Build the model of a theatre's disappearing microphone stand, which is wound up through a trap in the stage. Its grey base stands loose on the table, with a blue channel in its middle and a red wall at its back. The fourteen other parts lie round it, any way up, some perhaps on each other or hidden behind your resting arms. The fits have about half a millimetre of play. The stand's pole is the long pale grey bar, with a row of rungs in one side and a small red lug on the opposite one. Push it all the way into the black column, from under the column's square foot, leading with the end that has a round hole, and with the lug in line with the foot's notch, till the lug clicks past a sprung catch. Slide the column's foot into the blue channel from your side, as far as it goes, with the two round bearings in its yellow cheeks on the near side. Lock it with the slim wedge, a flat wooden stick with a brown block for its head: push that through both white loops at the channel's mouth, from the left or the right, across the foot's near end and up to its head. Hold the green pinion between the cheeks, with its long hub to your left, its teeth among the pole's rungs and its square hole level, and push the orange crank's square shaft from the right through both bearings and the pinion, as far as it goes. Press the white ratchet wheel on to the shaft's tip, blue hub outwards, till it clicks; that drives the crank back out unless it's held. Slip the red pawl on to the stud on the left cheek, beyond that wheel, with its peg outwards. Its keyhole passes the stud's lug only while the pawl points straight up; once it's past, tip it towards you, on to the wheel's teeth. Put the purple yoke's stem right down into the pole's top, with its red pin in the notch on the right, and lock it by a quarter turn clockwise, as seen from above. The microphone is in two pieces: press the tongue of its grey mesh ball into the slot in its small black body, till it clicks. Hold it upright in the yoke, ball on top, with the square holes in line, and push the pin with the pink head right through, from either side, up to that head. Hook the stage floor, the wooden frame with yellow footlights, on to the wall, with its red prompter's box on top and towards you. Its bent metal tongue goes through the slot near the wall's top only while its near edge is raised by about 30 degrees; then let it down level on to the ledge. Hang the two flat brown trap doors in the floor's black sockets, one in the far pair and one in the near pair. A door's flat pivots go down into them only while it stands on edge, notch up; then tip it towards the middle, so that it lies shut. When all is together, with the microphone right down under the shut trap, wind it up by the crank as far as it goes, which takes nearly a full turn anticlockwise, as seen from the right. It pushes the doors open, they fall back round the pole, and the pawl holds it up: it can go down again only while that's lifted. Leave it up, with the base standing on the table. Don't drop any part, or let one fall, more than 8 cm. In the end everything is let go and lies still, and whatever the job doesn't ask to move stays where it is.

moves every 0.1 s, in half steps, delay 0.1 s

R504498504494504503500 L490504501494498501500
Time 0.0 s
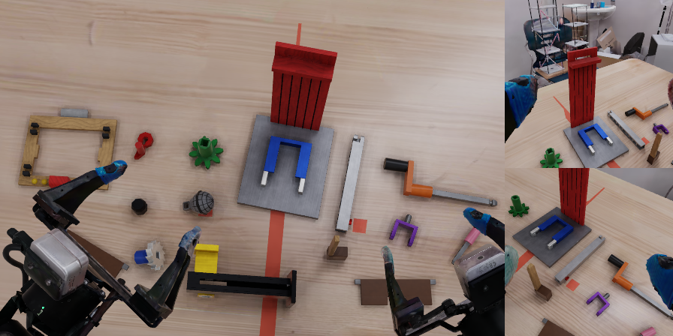C571 R547676296465533587591492540093e567639200 L480653298567490574574499433093e430640210

R509496505488508503500 L480510502486496501500
R519490512481516506460 L462522502474490503460
R528484517473522509460 L448528501466488501460
R532480521467526511470 L434534501458486502470e464442498
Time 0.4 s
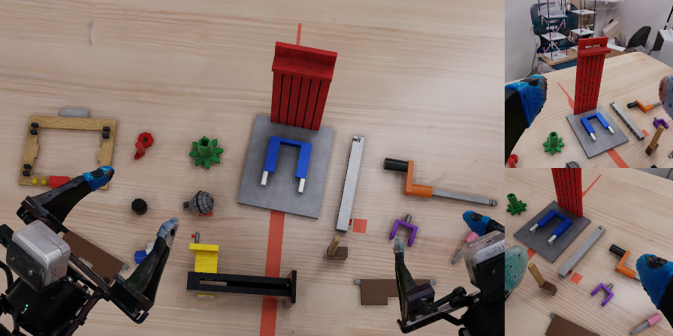C571 R550676297471545584595504530059e568640201 L473656299561501579578487439060e428636209

R535474527465528514490 L428536501452484505489e460438502
R535472529465530512500 L428538499450484505500
R535472529465530512500 L426536500452484505500
R533472527469526511500 L430536501456486504500
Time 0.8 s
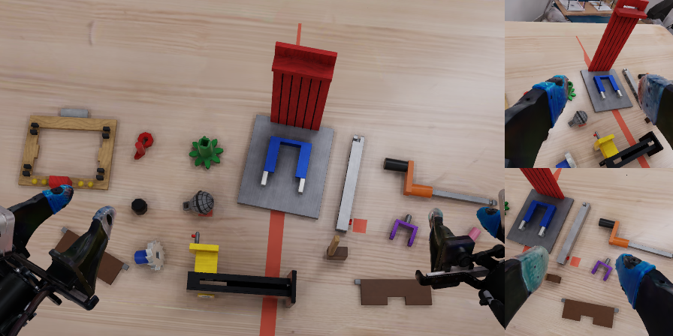C571 R557673301482566573598521505050e571642207 L458662299552528580584468457050e423627209

R533474525471524509500 L434534501458486506500e492490505
R524480520479518506500 L450526501468490505500e504508500
R518486514486512503500 L464512504482492502500
R509498505492506503500 L480506502492496501500
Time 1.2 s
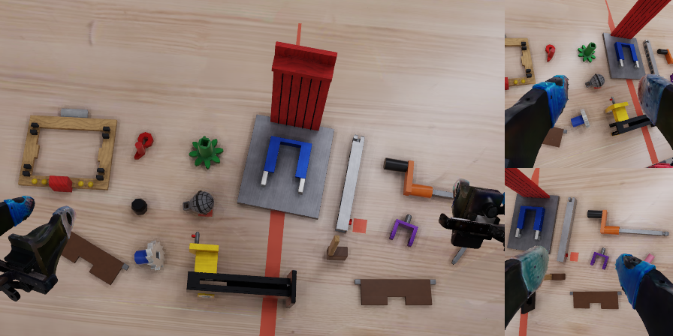C571 R562669304487575565596525490050e576644216 L449667299547546575587462469050e421624210

R506500503 L492506499e504506498
L498504498e506508497
hold
hold
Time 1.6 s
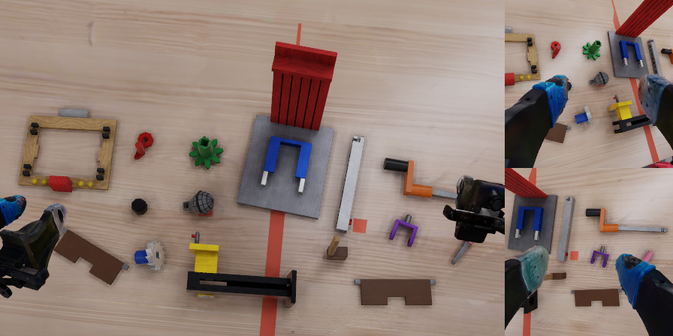C571 R563669305488576564596526488050e577644218 L448667300546548575587461471050e421625210

hold
hold
hold
hold
hold
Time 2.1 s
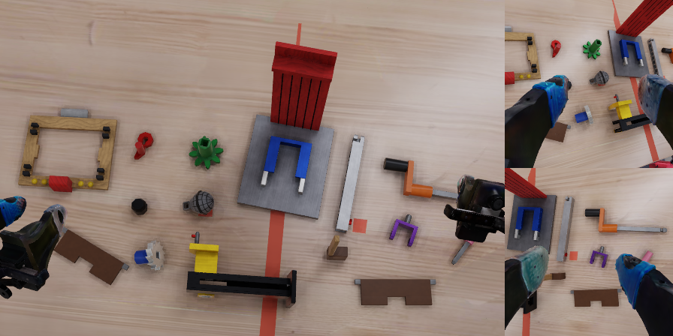C571 R563669305488576564596526487050e577643218 L448668300546548575588461471050e421625210

R488506497498492496500
R477512494497486494500
R455524489495470486495
R436534484492456483495
R420538482492448481500
